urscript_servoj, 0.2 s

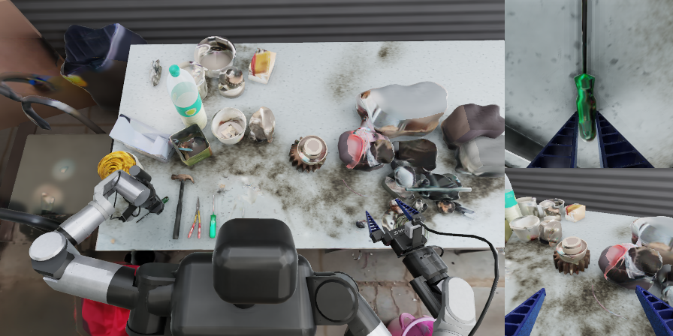R joints 75 -51 -52 -124 11 -42 -10, 242 -427 258, 90 34 -27, 36 -93 2, 103. L joints -32 87 -43 -110 81 67 -75, 308 361 16, 0 0 -100, 76 65 0, 21. Camera 52 -25 1171, 33 1 -94, 0 -100 -1
servoj([1.3126, -0.8819, -0.9093, -2.1643, 0.1967, -0.7289, -0.1661]) # right
rq_move(0) # right
servoj([-0.5667, 1.5145, -0.7550, -1.9214, 1.4185, 1.1700, -1.3032]) # left
rq_move(204) # left

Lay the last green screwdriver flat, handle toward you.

servoj([-0.5674, 1.5328, -0.7486, -1.9340, 1.4349, 1.1721, -1.3033]) # left
rq_move(255) # left
